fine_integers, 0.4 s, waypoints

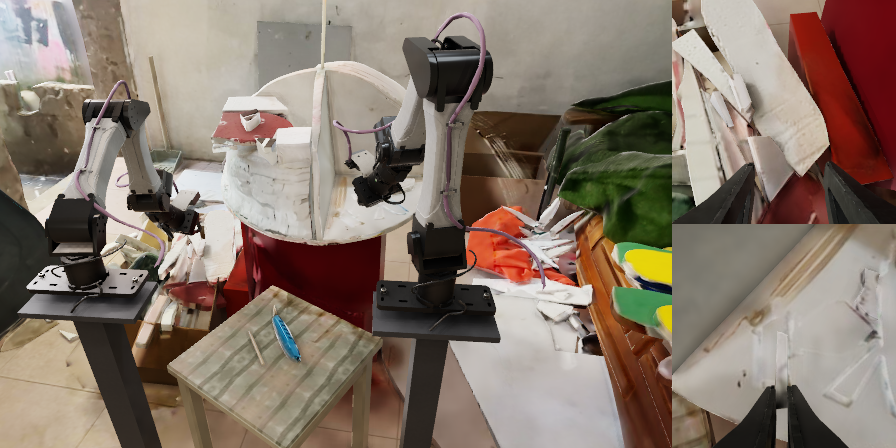R 340 -178 624, 53 38 -76, 64 -77 6, 6. L 495 320 431, 67 -18 -72, -23 -97 2, 39. Camera -647 -187 1158, 85 6 -52, 7 -100 0
33997,-17850,62411,-26123,-9717,-9923,598,49530,31980,43108,28035,-3166,11165,3908

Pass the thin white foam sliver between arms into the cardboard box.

25760,-15285,66087,-22242,-12901,-9868,0,38503,26128,55784,24472,-9052,11062,4030
